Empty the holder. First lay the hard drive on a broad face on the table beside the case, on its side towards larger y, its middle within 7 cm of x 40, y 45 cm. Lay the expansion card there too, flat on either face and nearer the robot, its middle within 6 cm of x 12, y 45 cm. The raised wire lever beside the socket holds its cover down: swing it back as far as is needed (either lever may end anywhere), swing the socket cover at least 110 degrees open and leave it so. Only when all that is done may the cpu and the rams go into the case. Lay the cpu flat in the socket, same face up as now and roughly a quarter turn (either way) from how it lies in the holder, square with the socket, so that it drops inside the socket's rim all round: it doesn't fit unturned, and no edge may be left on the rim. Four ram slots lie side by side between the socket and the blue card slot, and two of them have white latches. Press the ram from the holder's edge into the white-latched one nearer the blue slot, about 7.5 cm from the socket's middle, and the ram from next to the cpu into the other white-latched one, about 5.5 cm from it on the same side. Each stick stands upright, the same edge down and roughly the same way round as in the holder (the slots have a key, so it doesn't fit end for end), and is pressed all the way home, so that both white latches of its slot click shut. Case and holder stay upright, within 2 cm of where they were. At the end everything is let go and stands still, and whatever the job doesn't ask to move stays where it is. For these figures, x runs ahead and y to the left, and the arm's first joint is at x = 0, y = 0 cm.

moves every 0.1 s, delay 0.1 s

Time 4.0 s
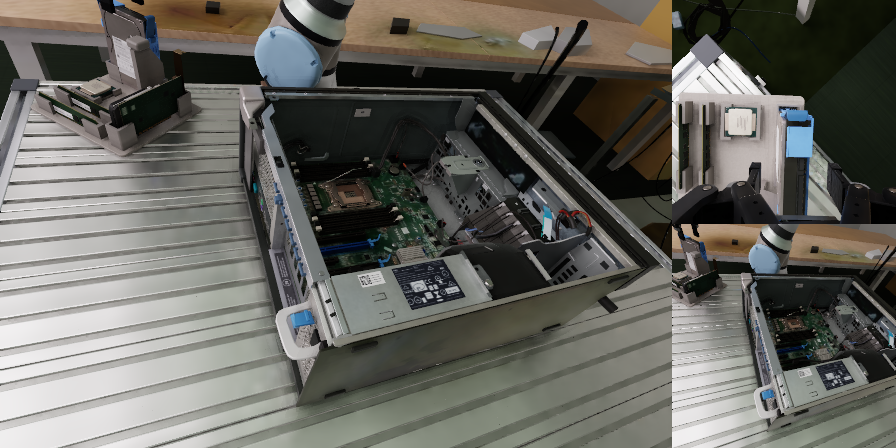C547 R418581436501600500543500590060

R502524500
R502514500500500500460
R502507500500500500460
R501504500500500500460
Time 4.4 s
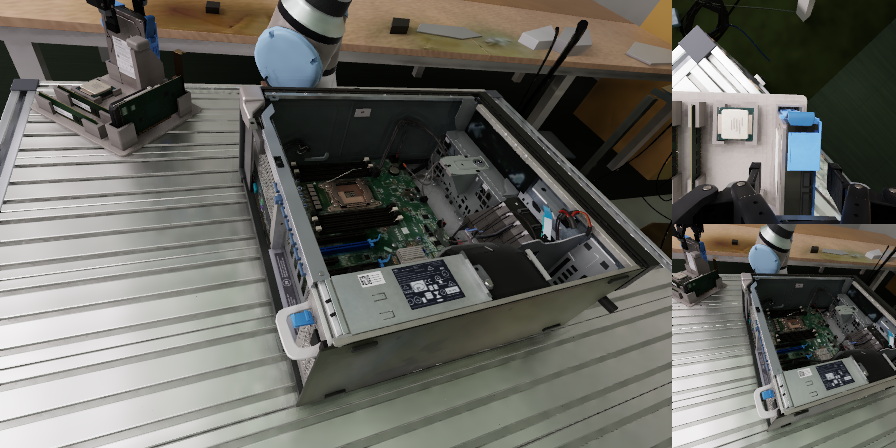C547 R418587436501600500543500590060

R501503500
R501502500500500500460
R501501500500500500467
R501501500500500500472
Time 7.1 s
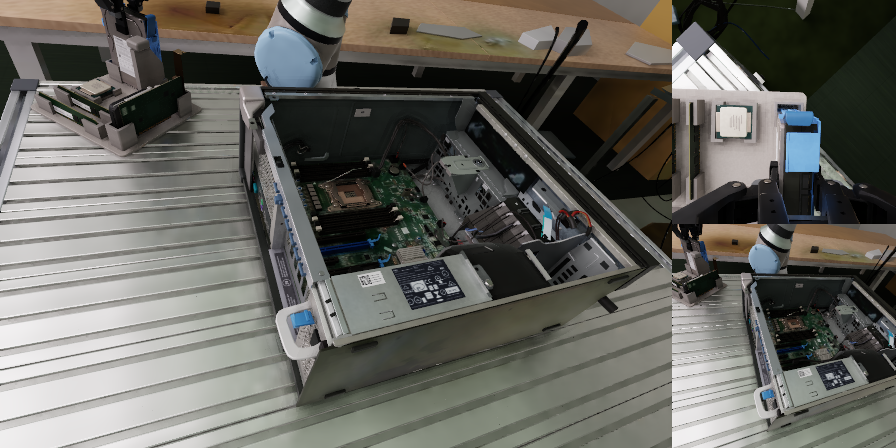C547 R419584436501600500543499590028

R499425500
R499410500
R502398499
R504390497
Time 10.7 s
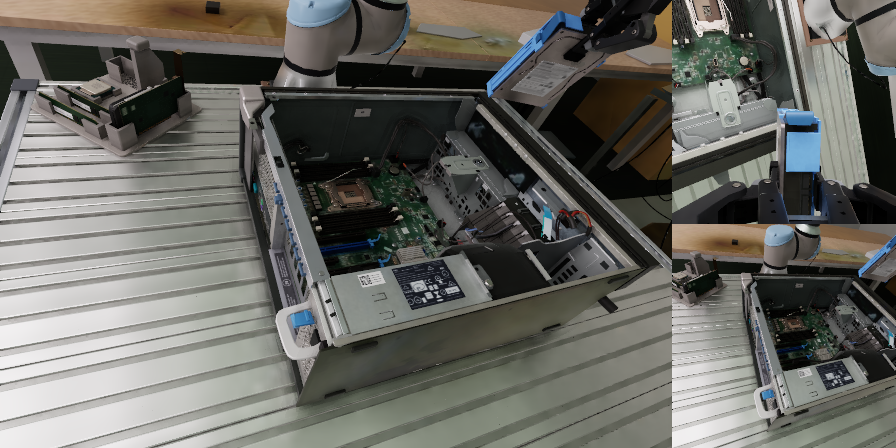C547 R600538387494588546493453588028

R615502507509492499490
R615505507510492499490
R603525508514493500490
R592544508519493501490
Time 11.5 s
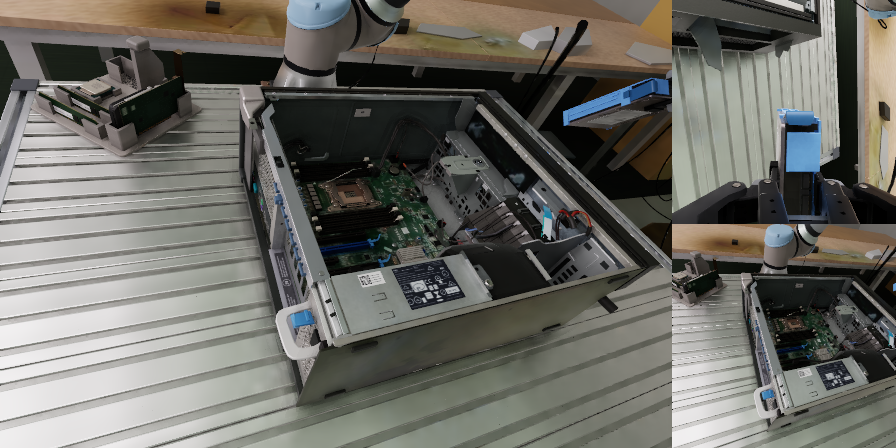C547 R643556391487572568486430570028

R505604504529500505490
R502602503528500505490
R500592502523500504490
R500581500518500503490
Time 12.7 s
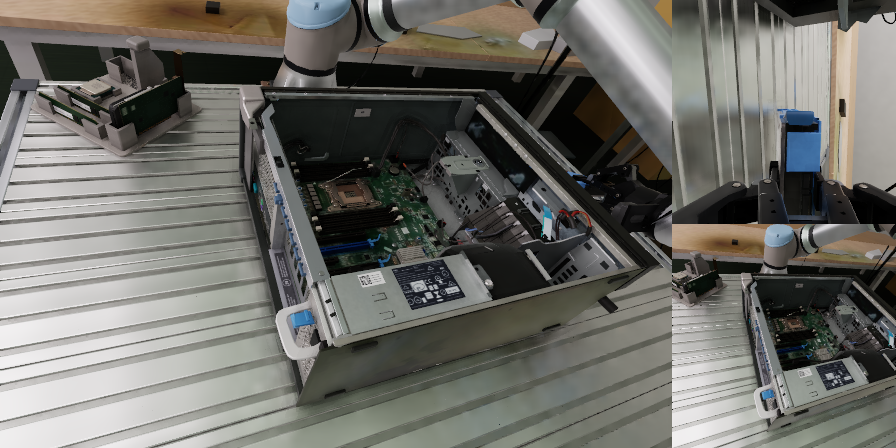C547 R644599392483544588491410543028

hold
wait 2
R500505501500500501540
R500511501500499500540
R500517501500499500540
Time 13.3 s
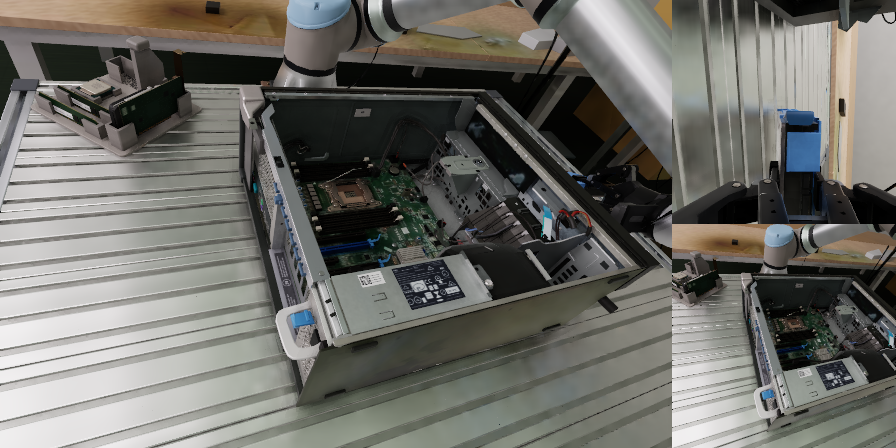C547 R644599392483544588491410543028

R500521501500499500540
R500522500495499499540
R501521499489500498528
R501519498481500497512
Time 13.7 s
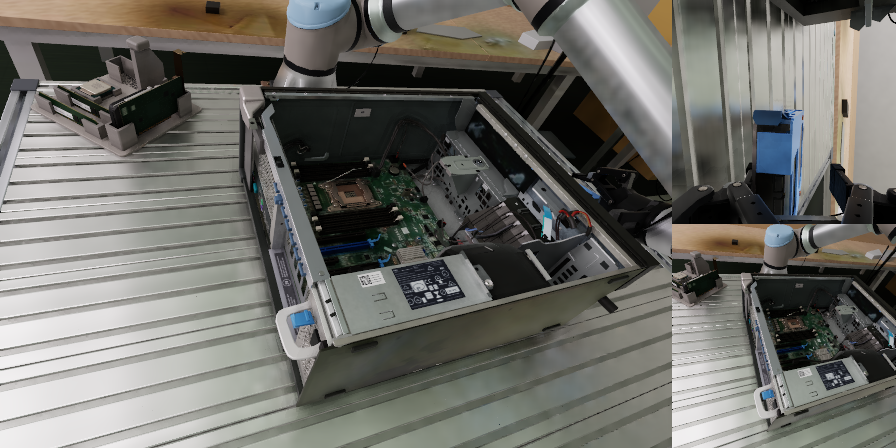C547 R644605392483545588490411544068

R501514496473500496508
R502512495468500495506
R502510493465500494500
R504508484467500494500
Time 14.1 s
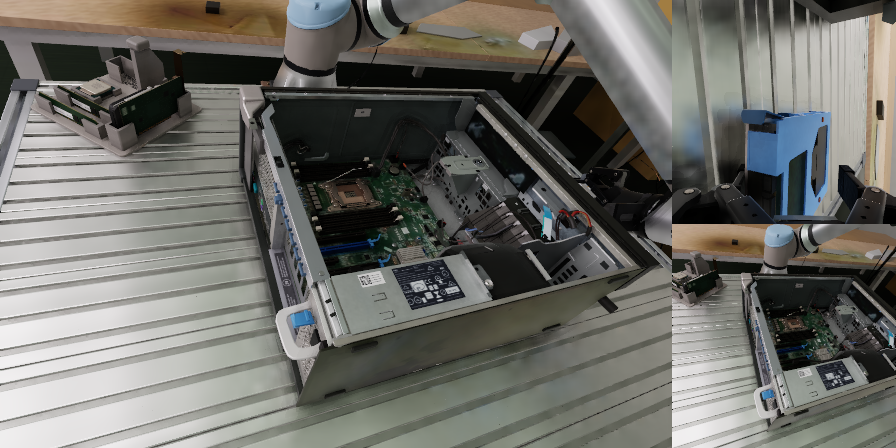C547 R644609391485564575487423562077

R505506476470500494500
R506489470467500494500
R507473467463500493500
R506460469462500493500
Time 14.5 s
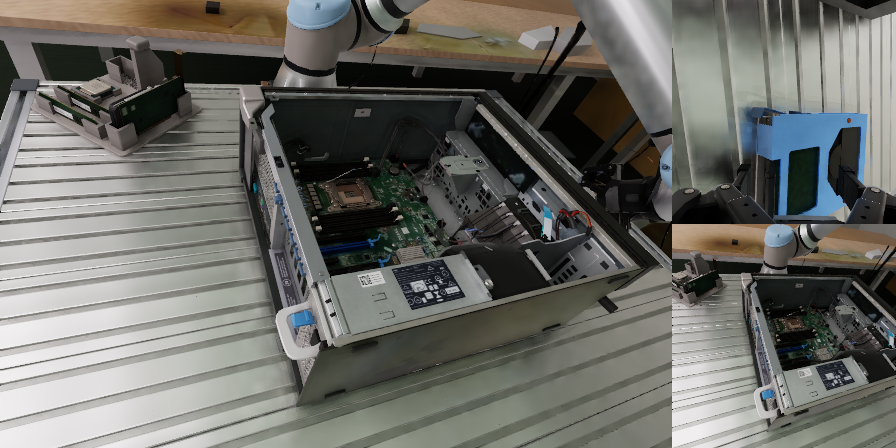C547 R645609385489582556483443581077

R506451473462500493500
R504460481471500494500
R503471488481500496500
R502483493489500497500
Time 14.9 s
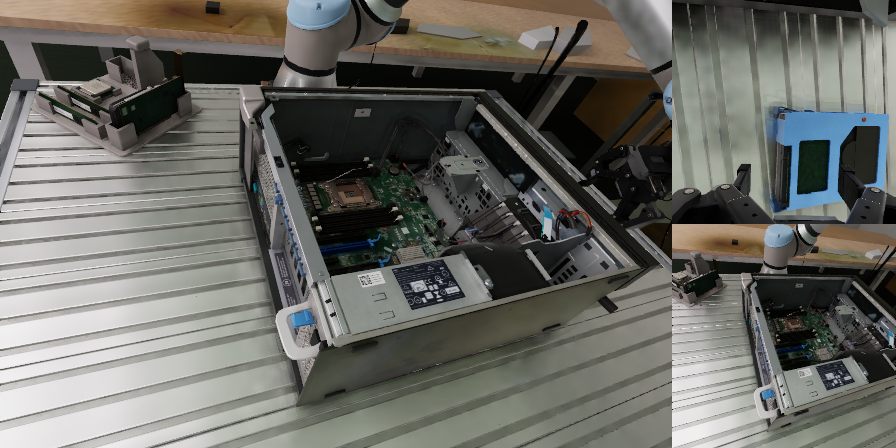C547 R646599379494595531480469593077

R501491497494500499500
R501495498497500499500
R501497499
R501498500
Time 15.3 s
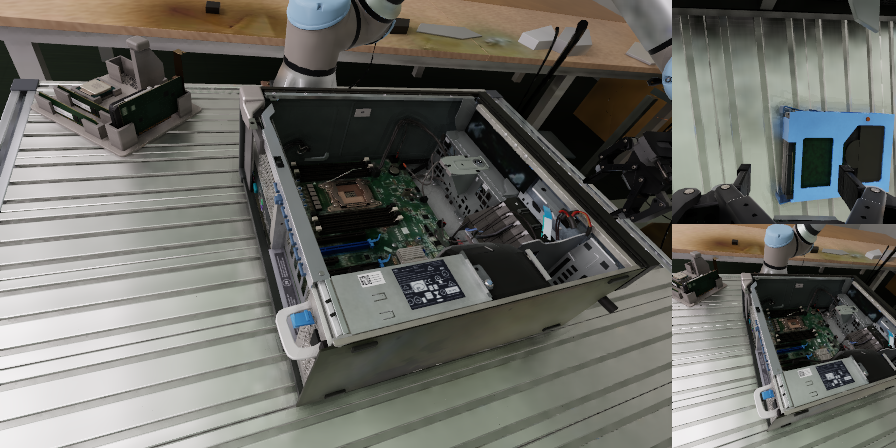C547 R647597378495596526480473594077

hold
hold
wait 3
R500487500
R500473500
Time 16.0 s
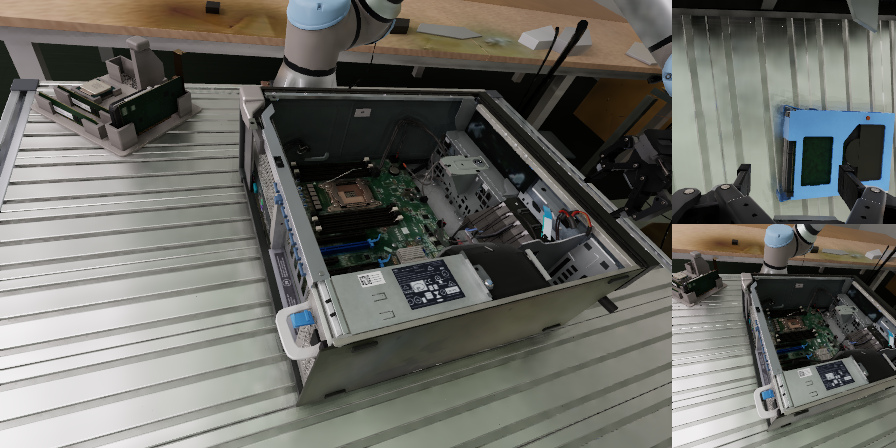C547 R647597379495597526480474594077

R499447499
R498425499500501500500
R481416500499506501469
R464413500499511501469
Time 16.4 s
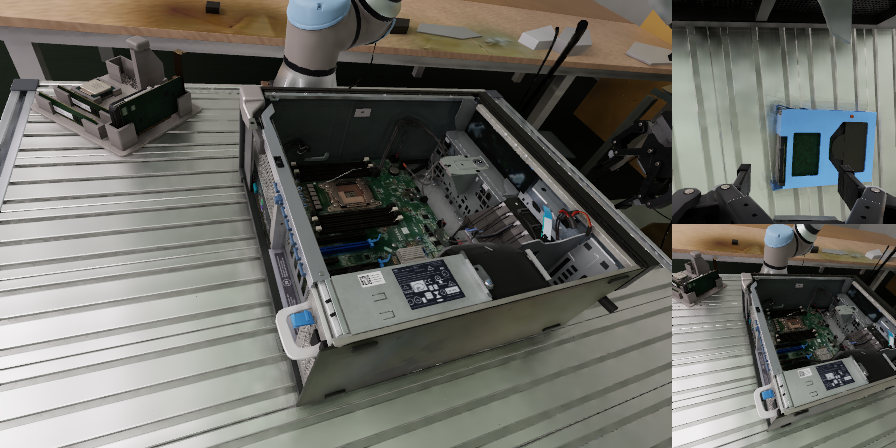C547 R646584379495596526480473594077

R440431501498518502469
R420449502498523503490
R406470503497527504479
R397484504497530504495
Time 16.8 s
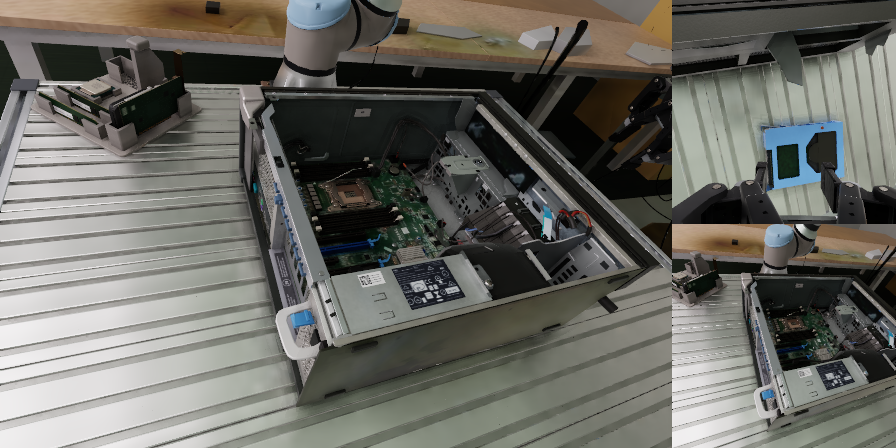C547 R632568378497597525496475597045

R393493504497531504500
R391498504497532504500
R390500505497532504500
R390501505497533504500
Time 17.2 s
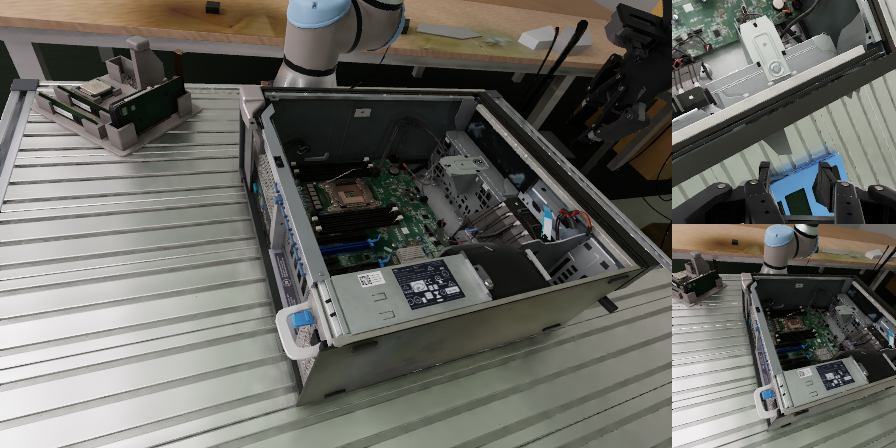C547 R606566378501597523522477595045

R390501505497533504500
R390501505497533504500
R390501505497533504500
R390501505497532504500
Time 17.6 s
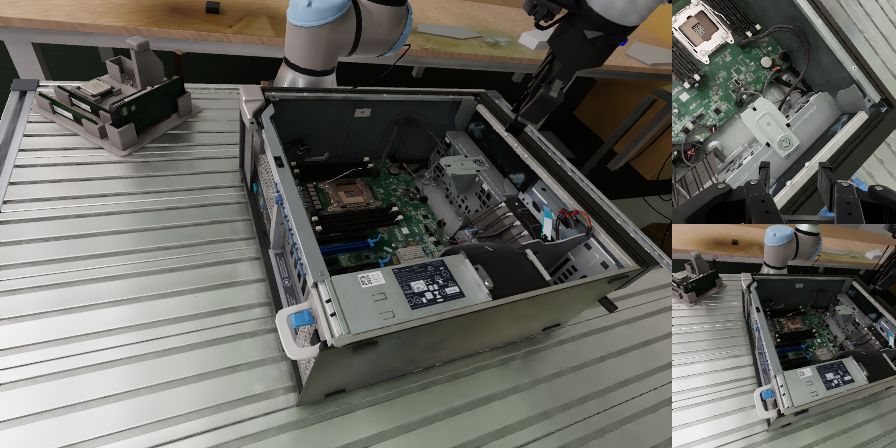C547 R579565379503598520547481586045

R390501505497532504500
R390501506497532504500
R390501506497532504500
R390501506497532504500
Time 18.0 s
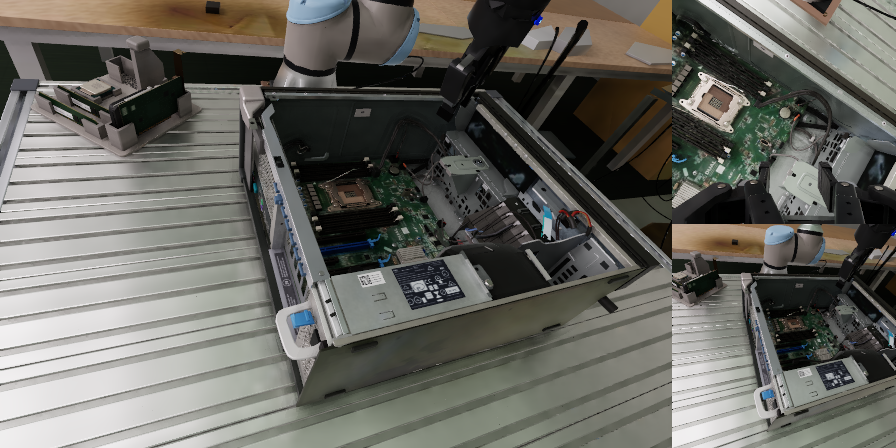C547 R552565379505599516569485571045

R391501507497532504500
R391501507497533504500
R391501510497533504500
R391501512497533504500
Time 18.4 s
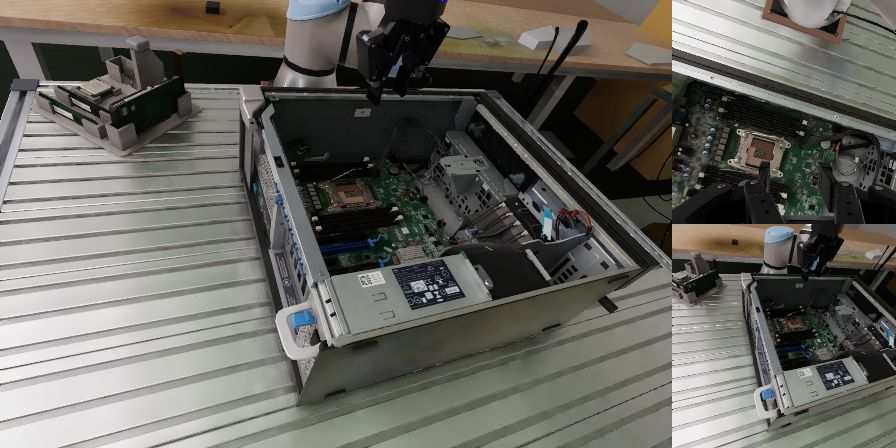C547 R526565379506599512586489550045

R391501515498533504500
R391501518498532504500
R391501522498532504500
R392501525497532504500
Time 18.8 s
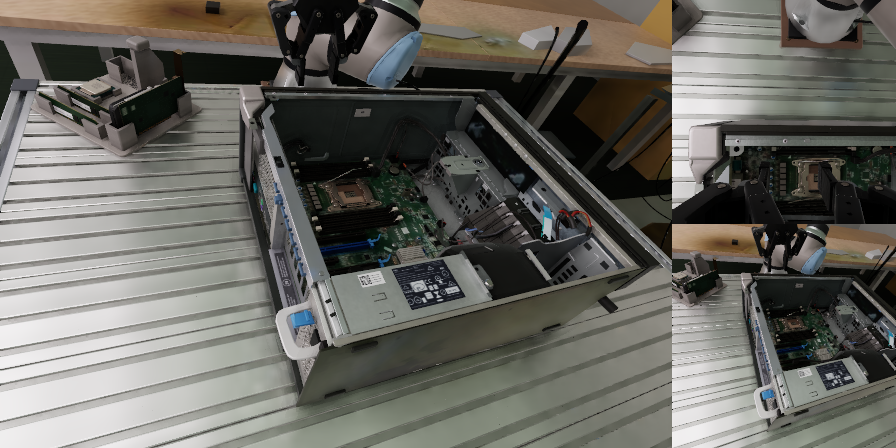C547 R499566381506600508597493525045

R392500528497532504500
R393500531497532504500
R394500534497532504500
R394500536497532504500
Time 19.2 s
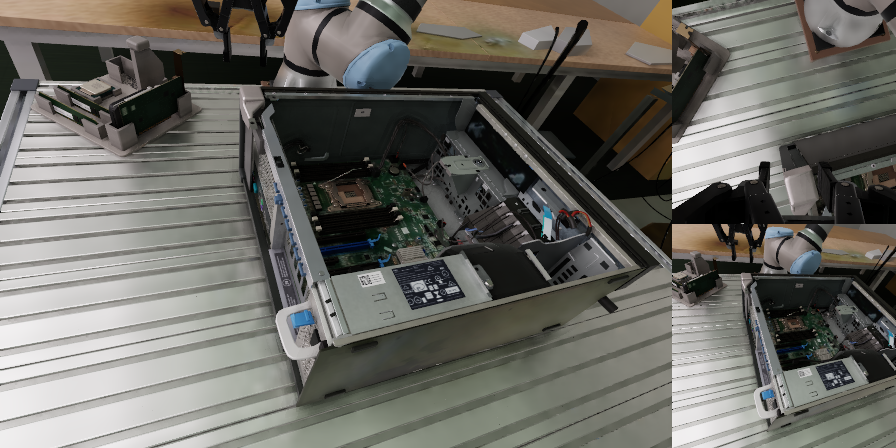C547 R473565387504600504600496498045

R395501537498532504500
R394501538497532504500
R406514534498528503500
R416527531498525503500
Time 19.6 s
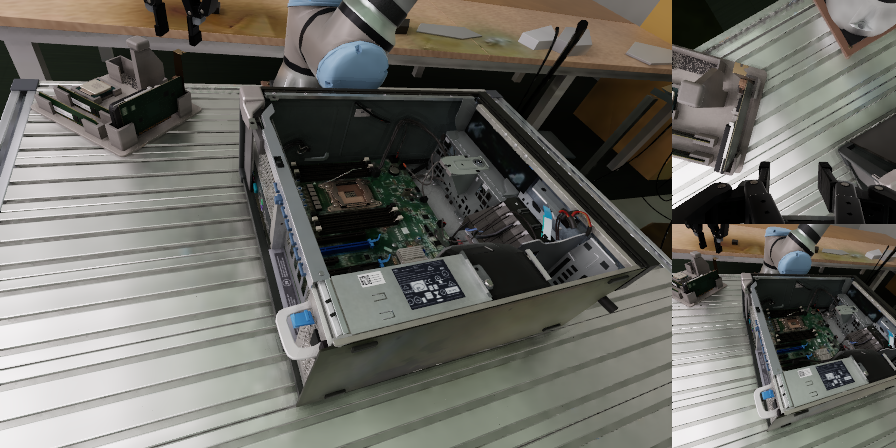C547 R448566395502600501596499472045

R440538523499518502500
R460544515499512502500
R478536509499507501500
R489525505500504500500
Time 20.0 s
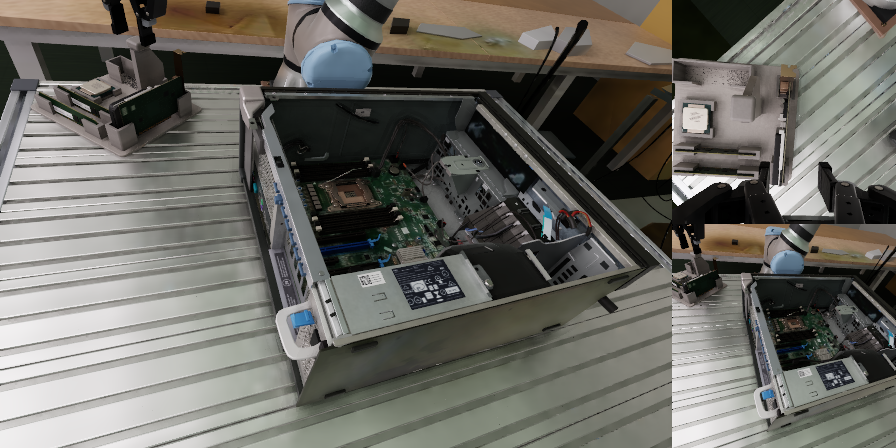C547 R434575399500600500591500459045

R495515503
R497508502
R499504501
R499502501
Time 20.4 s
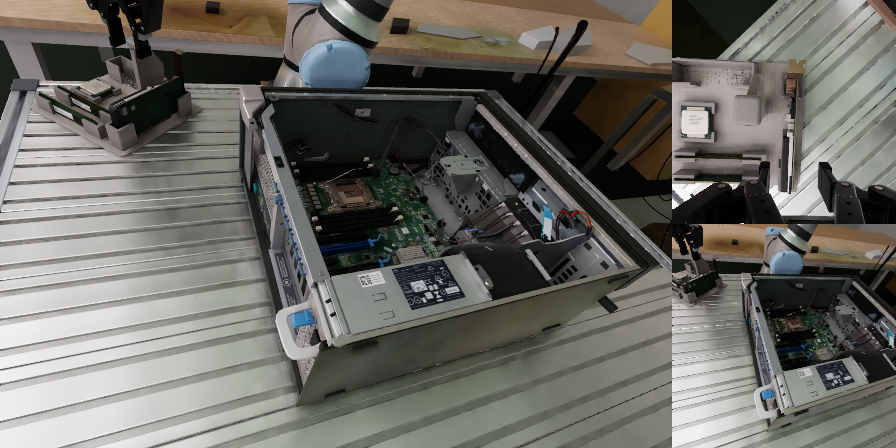C547 R433578400500600500590500457045

hold
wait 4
R500512500
R500524499
R500545499
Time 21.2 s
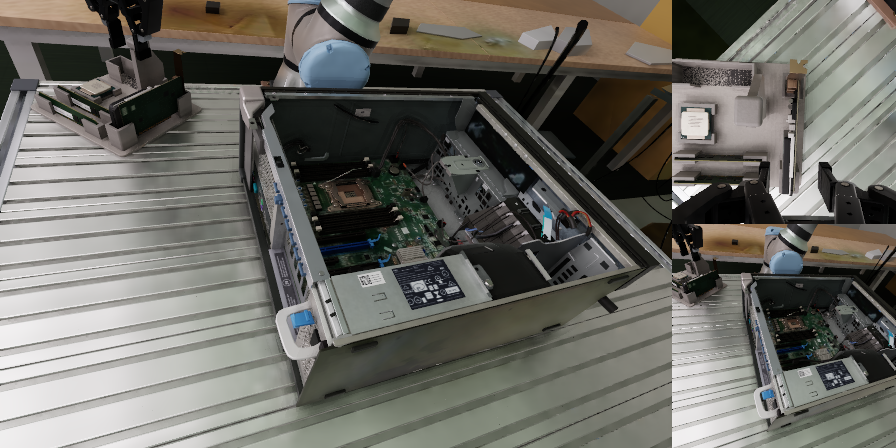C547 R433580400500600500590500457045

R500562499
R500568499
R501569499
R501558499
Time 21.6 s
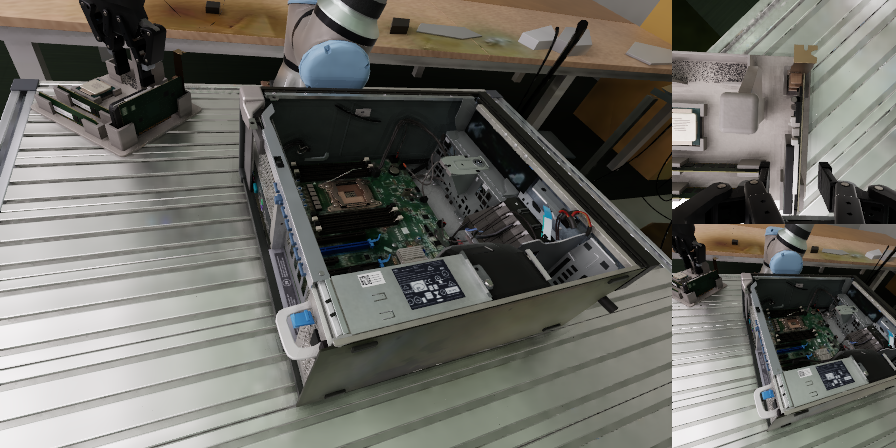C547 R432594400500600500590500457045

R502548499
R501532499
R501520500
R501511500499500500460
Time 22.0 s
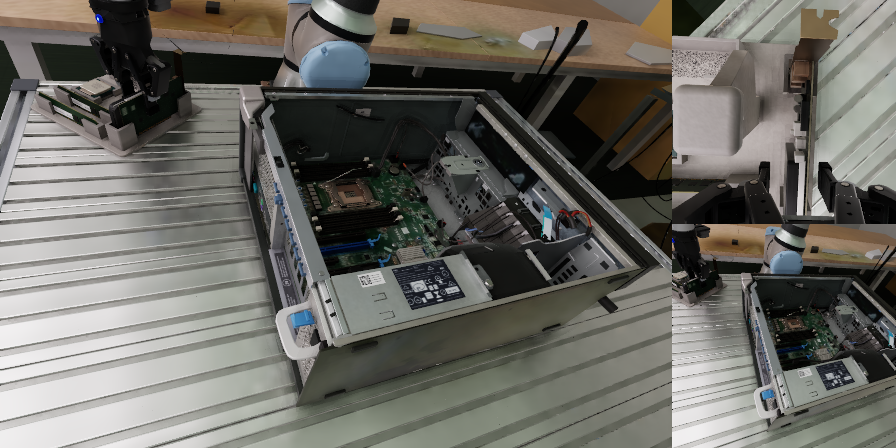C547 R432605400500600500590500457045

R501505500499500500460
R501502500499500500460
R500501499
R500500499500500500465
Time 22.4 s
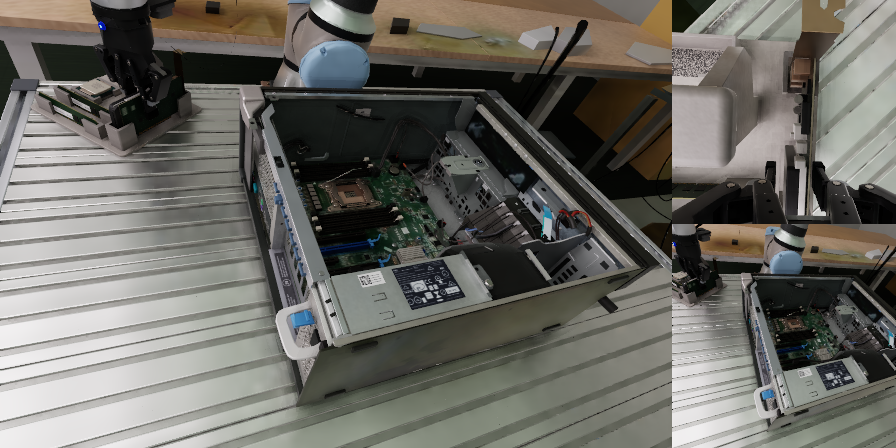C547 R433606400500600499590500457019

R500500499500500500481
R500500500500500500484
R500500500500500500484
R500500500500500500484
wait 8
R500488500
R500475500
R500459500
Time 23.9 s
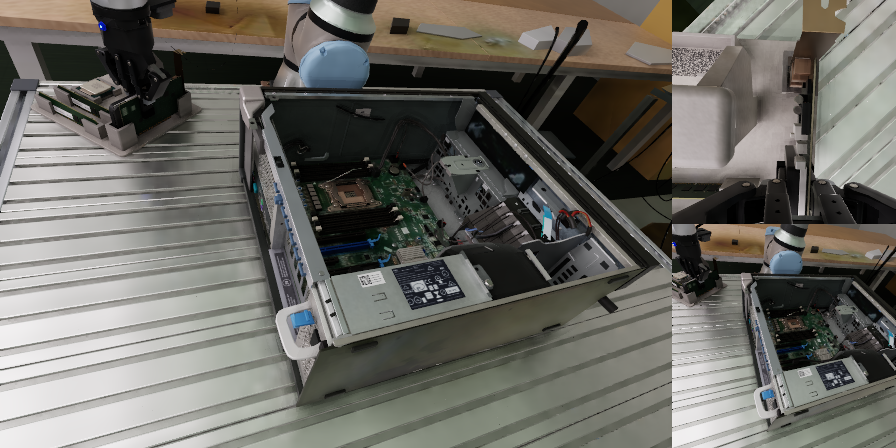C547 R433605400501600499590499457017

R498445500
R499427500
R499412500
R502400499
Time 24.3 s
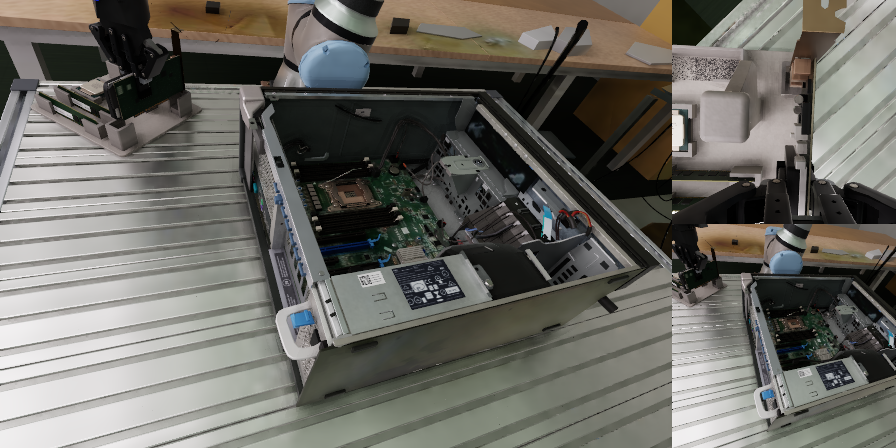C547 R433591400501600499590499457017

R504393499501499501490
R525400495502493499490
R546410491503487498490
R570435487504480496490
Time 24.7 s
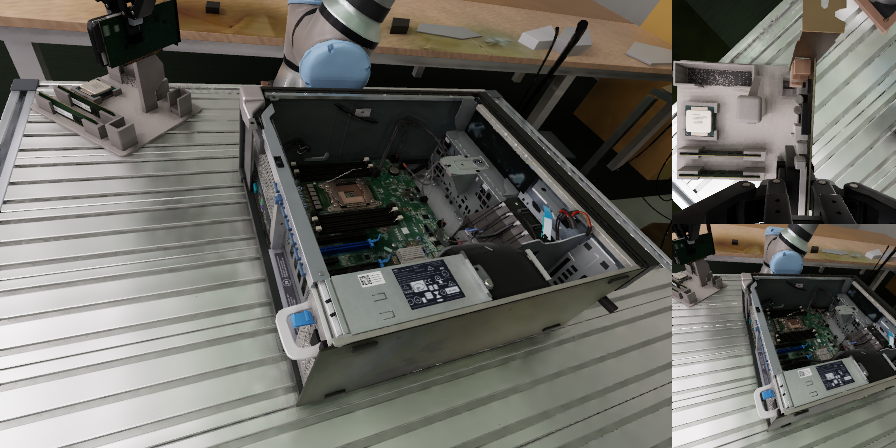C547 R436567399501600500591499459017

R588457484504475495490
R599476482505471494490
R605487481505469494490
R608493481506469494490
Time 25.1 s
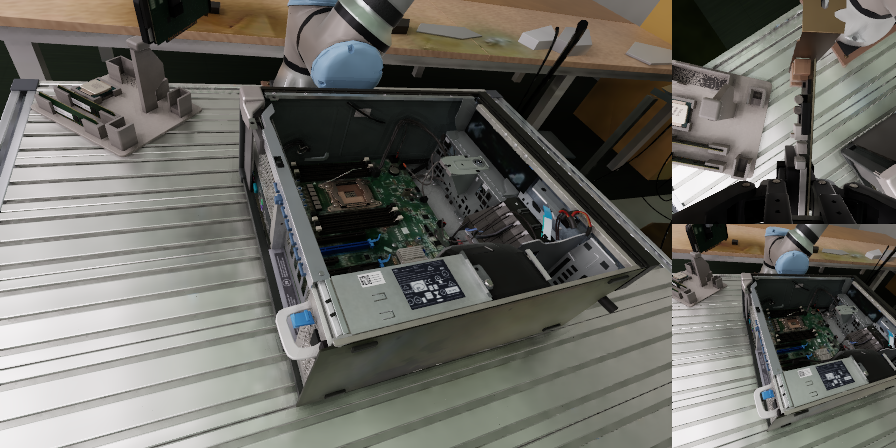C547 R457557395505600505598496479017

R611497481506468494490
R612499484506468494490
R612499487506467493490
R612500493506467493490
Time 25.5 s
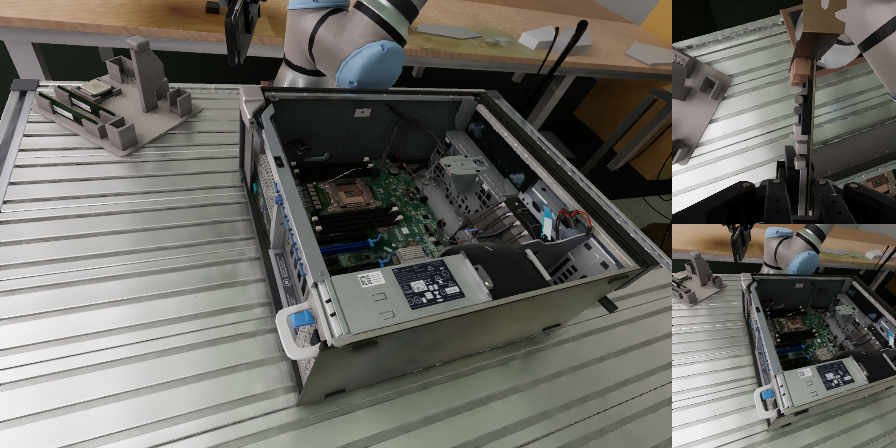C547 R484557391508599512599491506017

R613499497506466493490
R612499505506465493490
R612498511507465493490
R611498520507464493490
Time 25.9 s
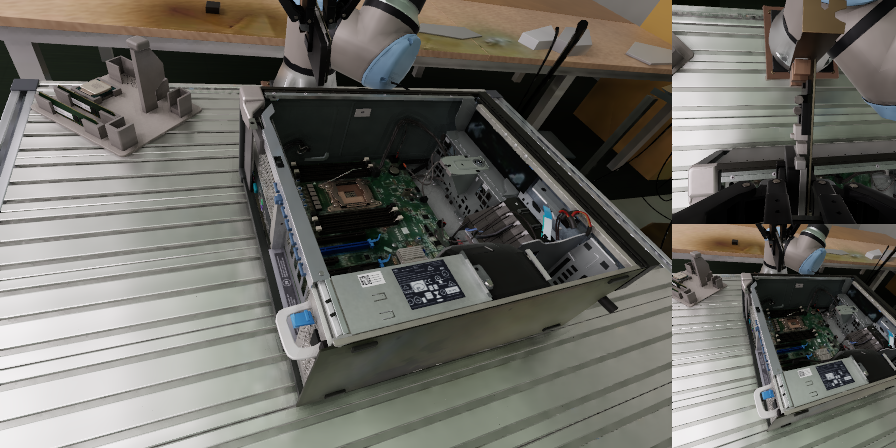C547 R511557391510598520593484533017

R609498527507464492490
R607499536507464492490
R604499543507464492490
R601499551507464492490
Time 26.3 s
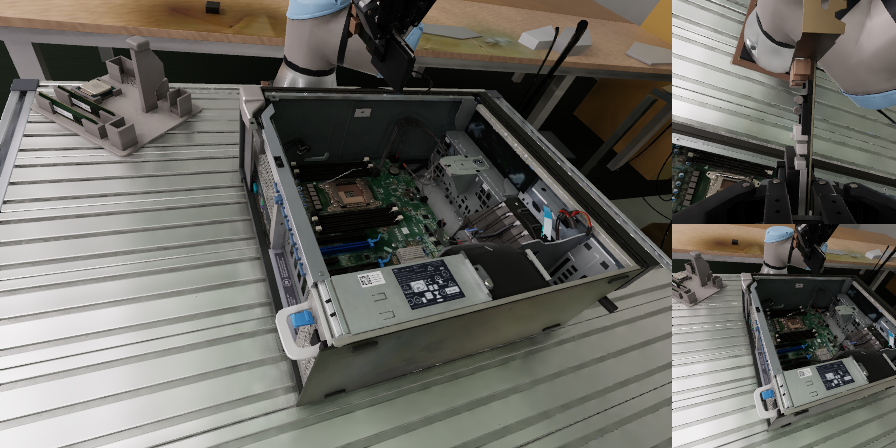C547 R537557398509595529578475558017

R597498557506464492490
R594498563506465492490
R591498568506465493490
R588499571506466493490
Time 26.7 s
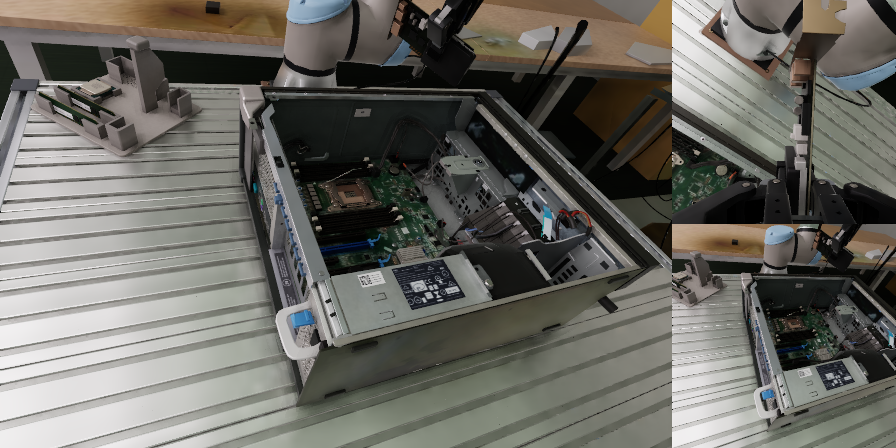C547 R561557412506593536556467576017

R587499573506466493490
R586499574506466493490
R586499575506466492490
R586499575506466492490
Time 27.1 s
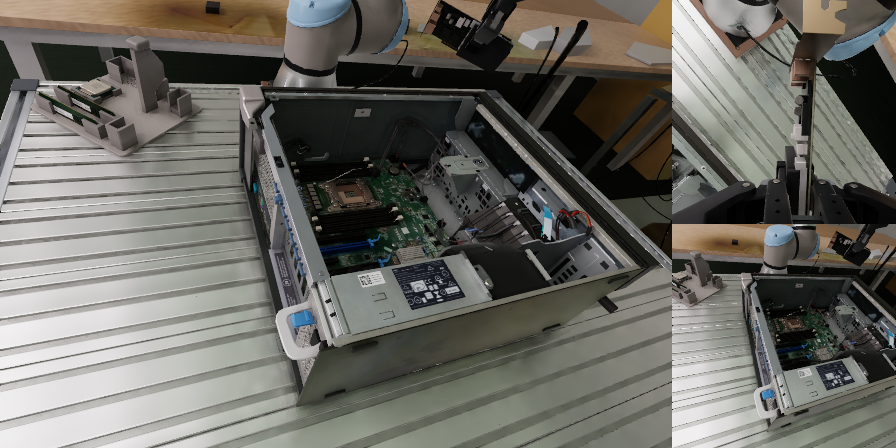C547 R581557430500591542530460587017

R586499575506466492490
R586499575506466492490
R586499575506466492490
R584509574509467493490
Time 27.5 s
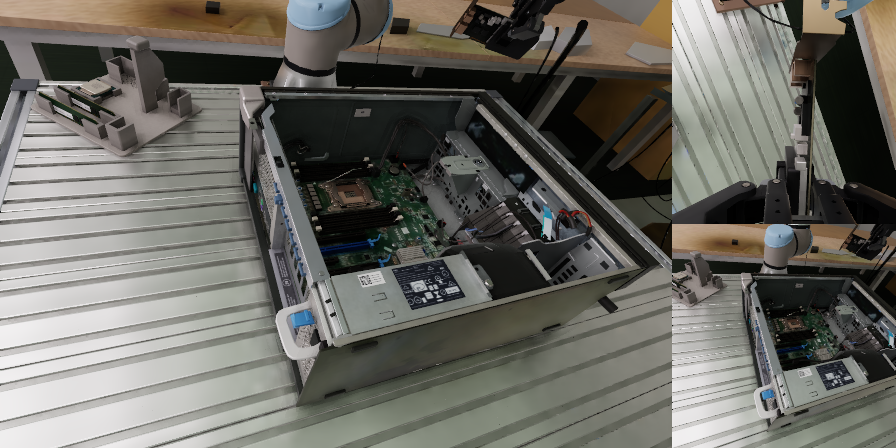C547 R601557448493589546502454589017

R582519572513468494490
R567544561519474497490
R553565549525479500490
R534584533529487503490
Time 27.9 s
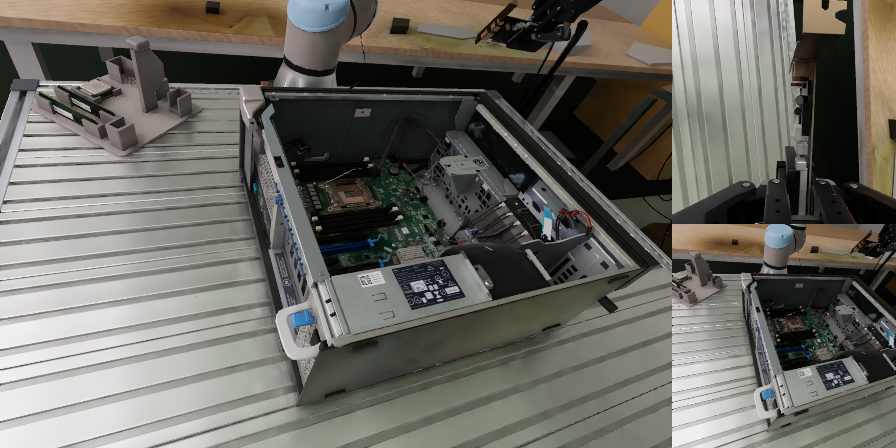C547 R619563464483583554479444580017

R520597521532492506490
R510601512532496508490
R503602507531499509490
R501591504526500508490
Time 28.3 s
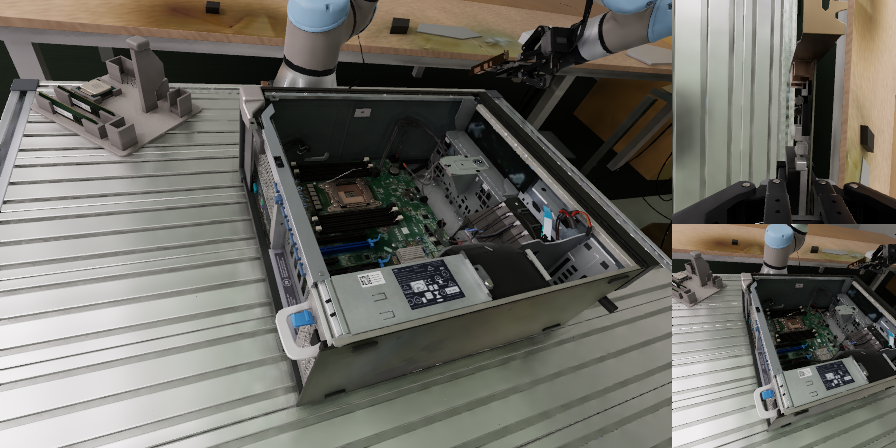C547 R624586469475565572478424561017

R499581502520501506490
R499564501513501504490
R499550500508500502490
R500532500504500501490
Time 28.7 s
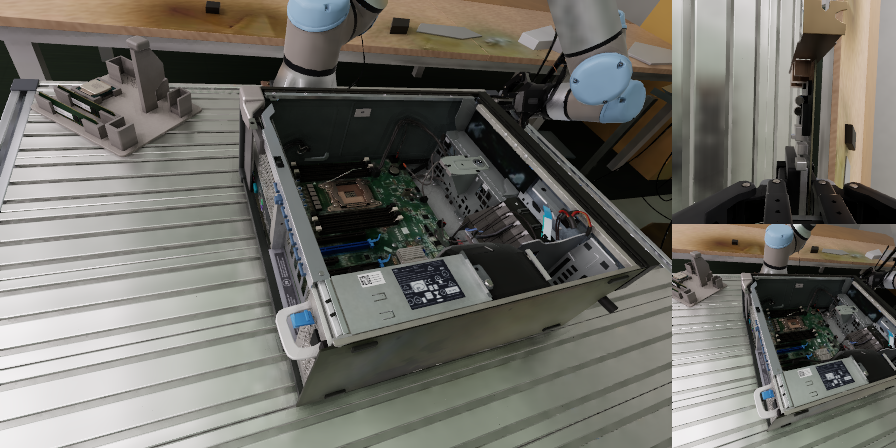C547 R624605470472552581483414549017

R500519500
R500510500
R500505500
R500503500
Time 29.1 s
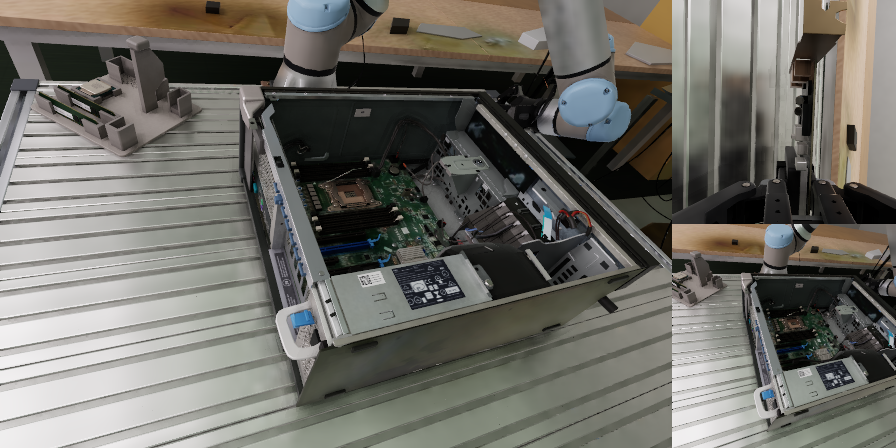C547 R624609470471550582483413547017

R500501500
R501500500
hold
hold
R501498497495500498532
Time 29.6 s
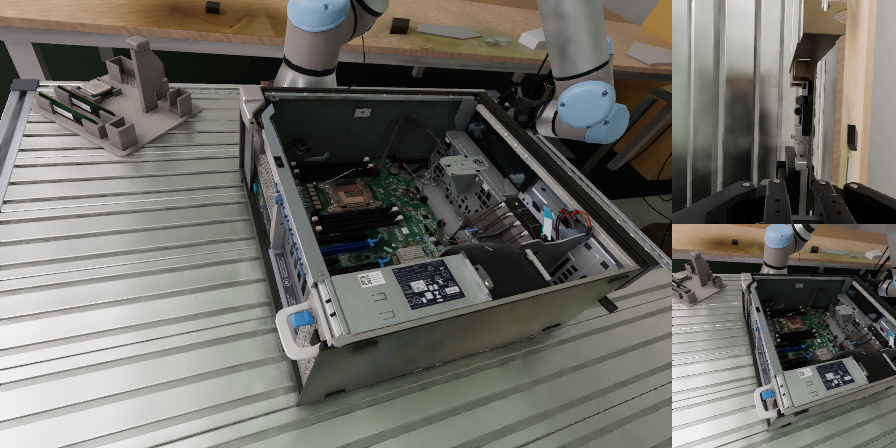C547 R624610470471550582483413547017

R502497494490500497532
R502499492482500494532
R503500491476500492532
R504503488472500491526
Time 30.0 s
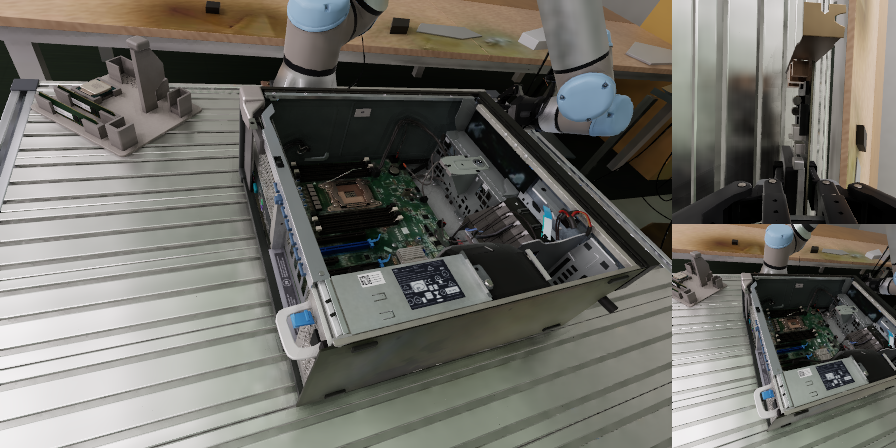C547 R624610469473558577480419555038

R505504485470500490510
R507502478472500491500
R509499473474500491500
R510481471471500490500
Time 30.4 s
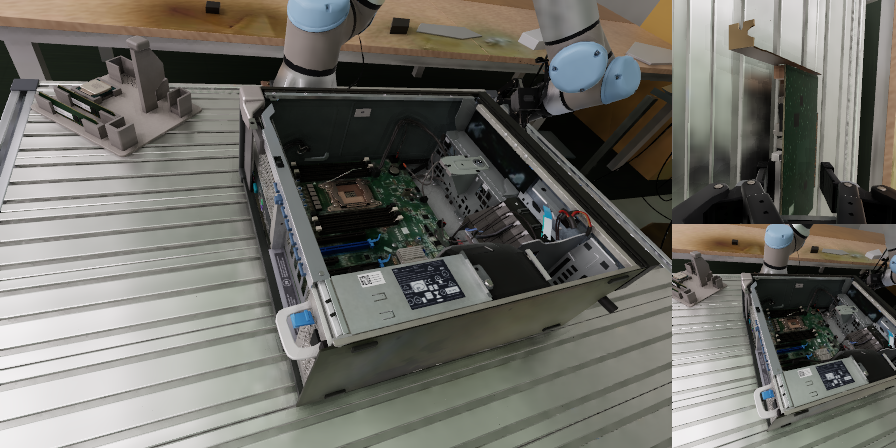C547 R626611465479577560474436572048

R510463470467500489500
R509454474466500489500
R508449477467500489500
R505460484475500491500
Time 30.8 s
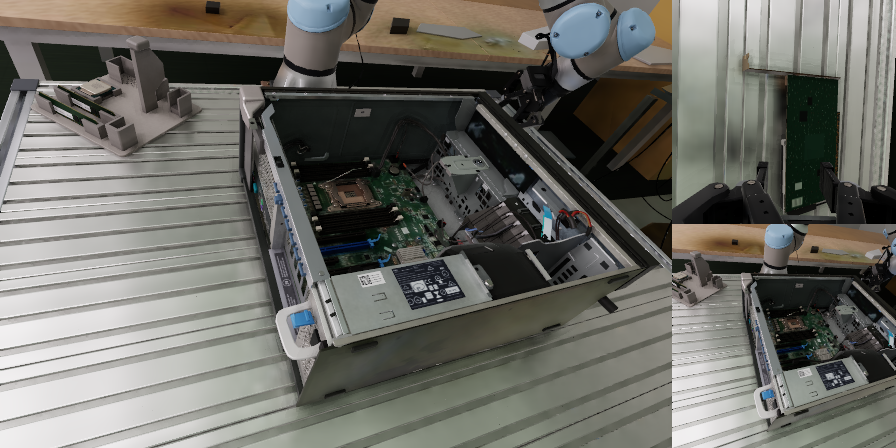C547 R628603458486591538469460586048

R503472490484500494500
R502484495491500496500
R501492498496500498500
R500496499
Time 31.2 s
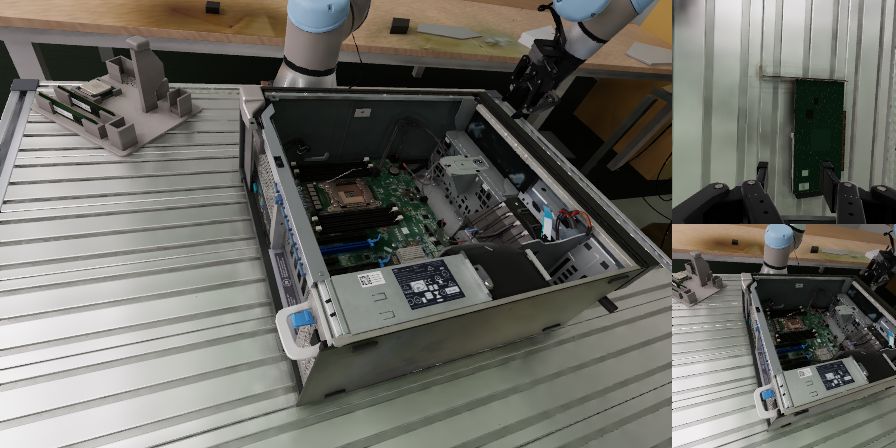C547 R629597455491596526467473590048

R500498500
hold
hold
hold
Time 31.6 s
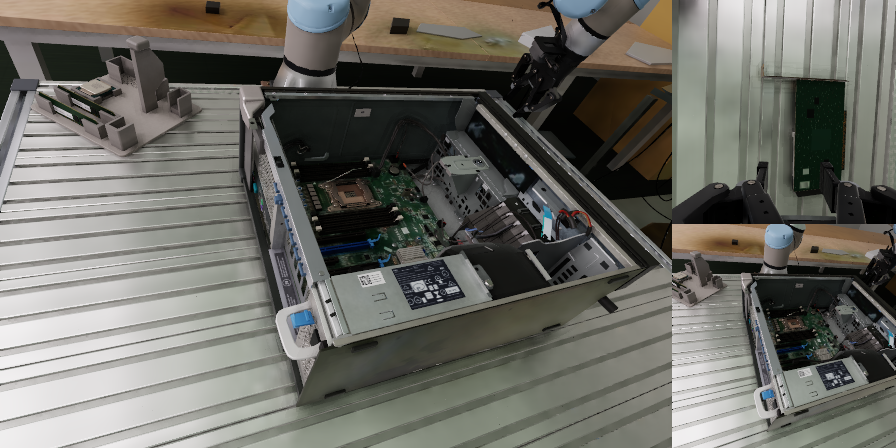C547 R629596455492596525467474591048

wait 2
R500485500
R500471500
R498444498
R497421496
R480415484500500500466
R465415473500501500466
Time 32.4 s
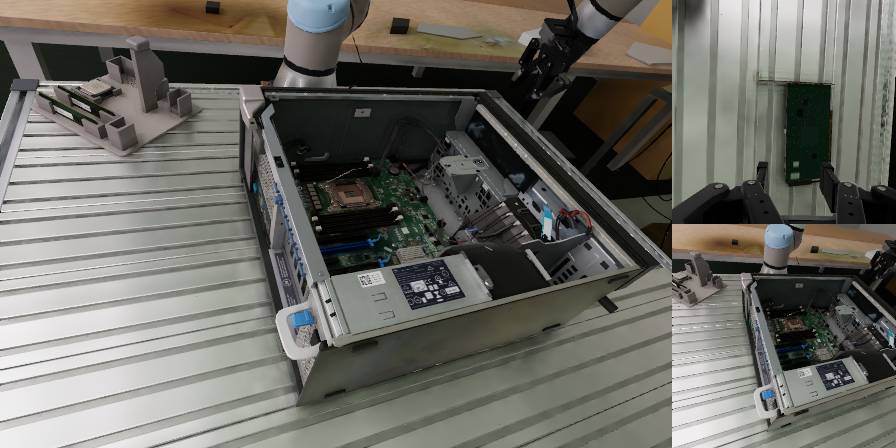C547 R628582455492596525467473591048

R444435458500501500466
R429455447
R418474439501500500476
R411487436501500500492
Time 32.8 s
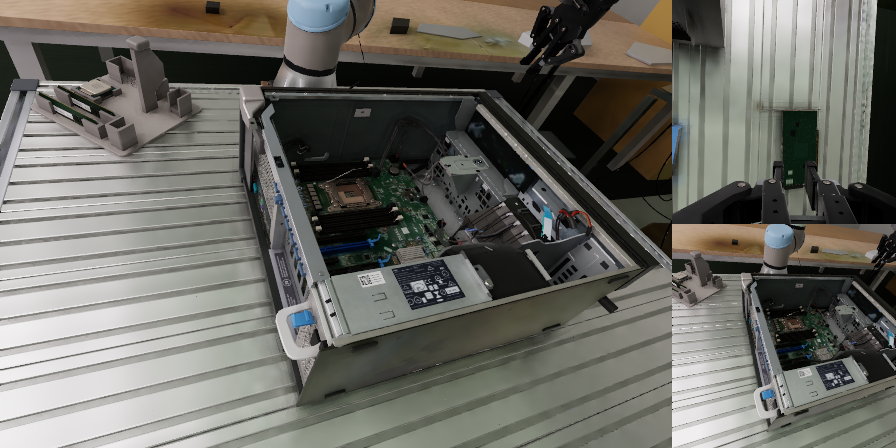C547 R615567444492596525468473591014

R409494434
R407498434502500500500
R407499433
R407500433
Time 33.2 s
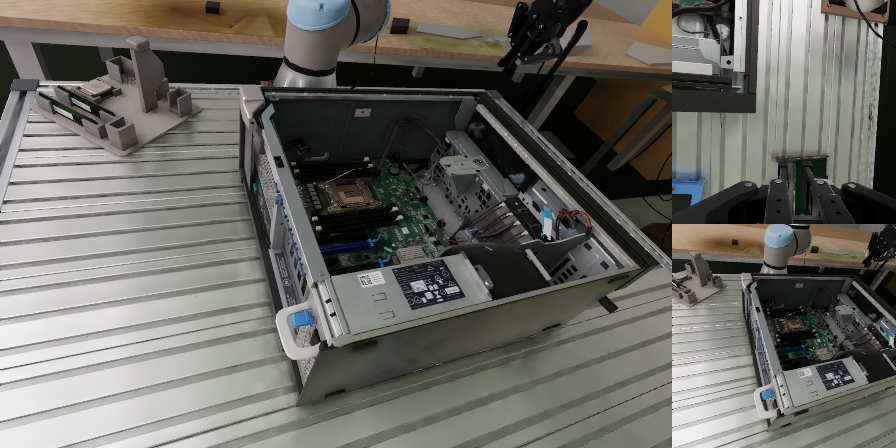C547 R594566427492596526467472590014

R407500433
R406500433502501500500
R406500434
R406500434
